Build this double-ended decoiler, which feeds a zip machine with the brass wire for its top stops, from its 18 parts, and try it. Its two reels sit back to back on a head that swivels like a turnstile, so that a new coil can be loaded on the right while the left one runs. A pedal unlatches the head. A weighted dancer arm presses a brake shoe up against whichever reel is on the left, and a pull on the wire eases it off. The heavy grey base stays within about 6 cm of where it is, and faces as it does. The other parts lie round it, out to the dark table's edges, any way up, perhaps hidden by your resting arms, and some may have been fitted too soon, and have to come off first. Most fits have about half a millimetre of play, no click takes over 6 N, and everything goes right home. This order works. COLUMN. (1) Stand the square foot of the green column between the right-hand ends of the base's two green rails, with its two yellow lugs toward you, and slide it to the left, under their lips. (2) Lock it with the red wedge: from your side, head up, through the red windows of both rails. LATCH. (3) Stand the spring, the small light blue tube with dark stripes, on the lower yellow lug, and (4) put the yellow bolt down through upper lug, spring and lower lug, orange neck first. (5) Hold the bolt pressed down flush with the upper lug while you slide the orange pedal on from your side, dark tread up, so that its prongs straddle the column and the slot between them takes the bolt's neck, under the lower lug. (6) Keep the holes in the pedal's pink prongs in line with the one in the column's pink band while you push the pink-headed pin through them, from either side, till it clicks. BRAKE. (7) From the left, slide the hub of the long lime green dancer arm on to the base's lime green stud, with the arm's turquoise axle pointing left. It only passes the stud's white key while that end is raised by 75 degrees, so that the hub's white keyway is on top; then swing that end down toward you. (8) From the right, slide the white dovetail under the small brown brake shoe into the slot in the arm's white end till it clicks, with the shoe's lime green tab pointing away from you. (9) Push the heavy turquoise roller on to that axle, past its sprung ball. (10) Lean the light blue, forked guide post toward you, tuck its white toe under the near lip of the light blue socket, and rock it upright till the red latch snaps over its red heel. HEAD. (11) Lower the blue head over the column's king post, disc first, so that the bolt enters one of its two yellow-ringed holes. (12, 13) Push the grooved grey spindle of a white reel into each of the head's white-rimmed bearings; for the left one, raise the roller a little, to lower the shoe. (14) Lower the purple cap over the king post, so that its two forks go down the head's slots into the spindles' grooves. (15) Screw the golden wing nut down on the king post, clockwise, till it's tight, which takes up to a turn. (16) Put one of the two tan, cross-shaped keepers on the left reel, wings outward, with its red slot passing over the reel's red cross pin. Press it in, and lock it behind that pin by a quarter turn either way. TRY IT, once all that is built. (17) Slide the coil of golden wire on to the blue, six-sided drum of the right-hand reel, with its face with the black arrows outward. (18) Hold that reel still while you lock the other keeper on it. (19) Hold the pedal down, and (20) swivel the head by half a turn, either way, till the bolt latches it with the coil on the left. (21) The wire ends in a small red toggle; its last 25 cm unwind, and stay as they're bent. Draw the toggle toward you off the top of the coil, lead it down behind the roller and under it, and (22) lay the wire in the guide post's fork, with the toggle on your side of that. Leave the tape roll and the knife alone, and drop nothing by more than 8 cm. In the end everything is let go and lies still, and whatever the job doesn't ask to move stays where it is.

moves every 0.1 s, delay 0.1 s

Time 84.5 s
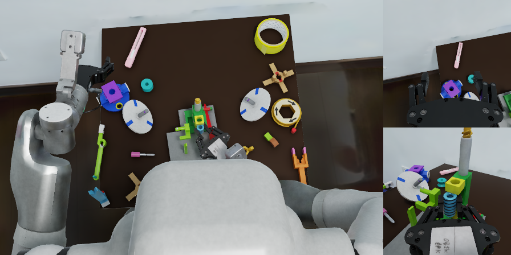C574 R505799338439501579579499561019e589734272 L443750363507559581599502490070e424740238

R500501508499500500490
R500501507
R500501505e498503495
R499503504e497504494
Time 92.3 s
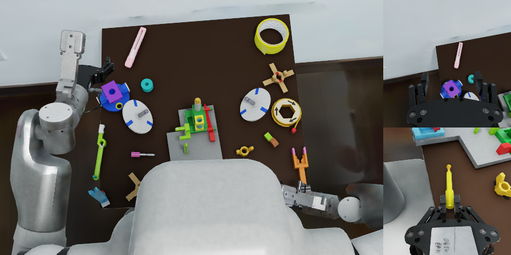C574 R538815298418551525519482597012e620710265 L443750363507559581599502490070e424740238

R488478516513493488490
R488478515512493488490
R488479515512493488490
R487478515512492488490
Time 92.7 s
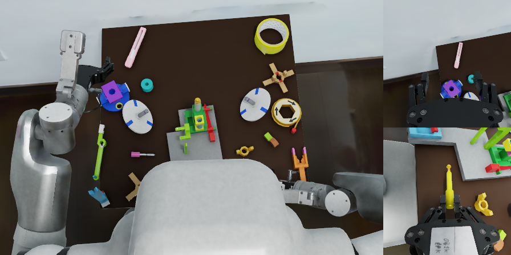C574 R535809303425560527505464593012e623703265 L443750363507559581599502490070e424740238

R488479515512492488490
R488478514512492488490
R488479513511491488490
R487479514510490488490
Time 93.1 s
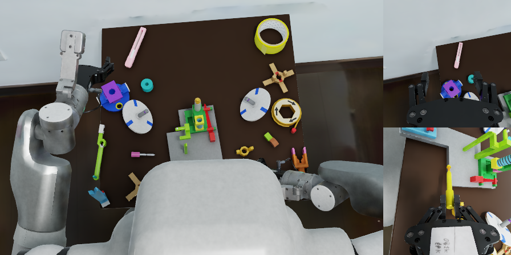C574 R530802308434569530485449585012e625699267 L443750363507559581599502490070e424740238

R488479515510491487490
R487478514510490487490
R485478513509489488490
R486480513509489488490
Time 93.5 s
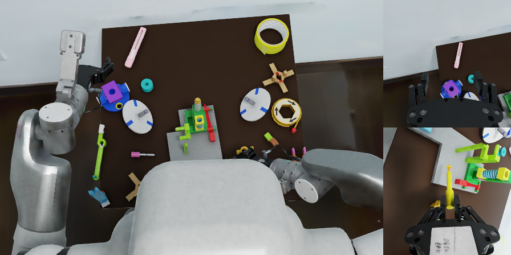C574 R527795314444577531463443573012e624698270 L443750363507559581599502490070e424740238

R487480513509489487490
R487480512508489487490
R486479513507488487490
R486480513507488487490e486495531
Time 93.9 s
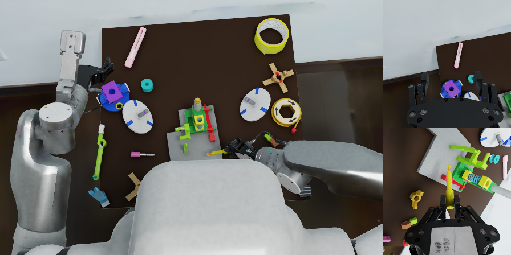C574 R523788319456583533440445558012e621698278 L443750363507559581599502490070e424740238

R486480514507488487490
R487481514507487486490
R486480514507487487490
R486481513506487487490
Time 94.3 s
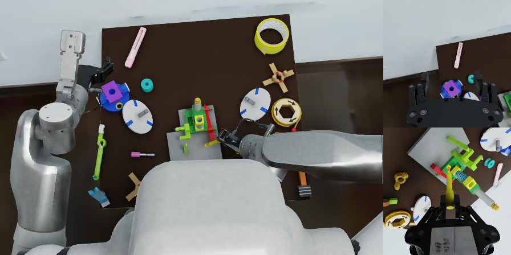C574 R518780325469588535419456539012e612695292 L443750363507559581599502490070e424740238

R486482513505487486490
R487482515505487486490
R487482516504487486490
R487484517504487485490
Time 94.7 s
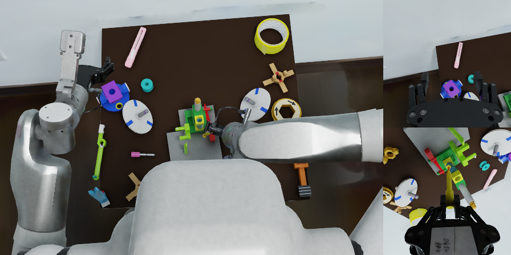C574 R514774329480591536407470523012e603691303 L443750363507559581599502490070e424740238

R486484517504486486490e465472531
R488488515502488488490e467469527
R492491516503490489490
R493495512502493491490
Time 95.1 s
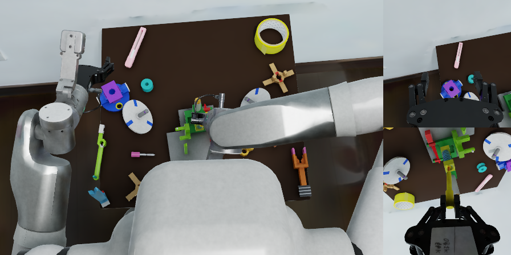C574 R509769335491592537401488504012e591682313 L443750363507559581599502490070e424740238

R495498507501495494490
R497501504501497496490e483479509
R499505503500498497490e482477508
R499504506501497496490
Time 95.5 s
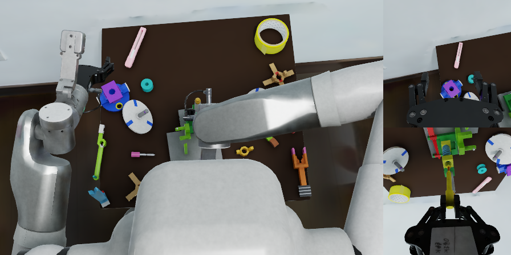C574 R506769337495592538400496498012e583677316 L443750363507559581599502490070e424740238

R500506505501497496490
R499507502500497497490
R500505501e488488504
R500503500e490487503
